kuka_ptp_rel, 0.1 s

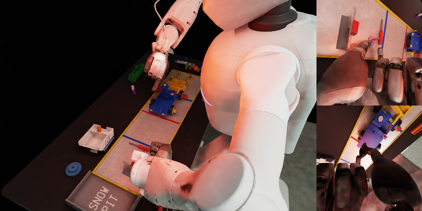R joints 124 -24 -45 106 -116 -2 12, 385 -36 172, 23 -17 -96, -28 -95 10, 26, tips -52 -75 197, -50 -111 197, -28 -77 96, -8 -81 90, 9 -89 81. L joints 74 -86 -22 107 113 -40 -28, 305 251 52, 77 -40 -50, -46 -89 0, 20, tips -51 79 193, -50 108 194, -29 79 95, -10 81 92, 9 87 82. Camera 94 682 765, 27 -68 -68, -93 -36 0

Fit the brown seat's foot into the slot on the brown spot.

R: PTP_REL {A1 3.63, A2 -1.41, A3 -4.20, A4 1.59, A5 -1.32, A6 -4.89, A7 3.47}
R: GRIP(0.0)
L: GRIP(20.0)
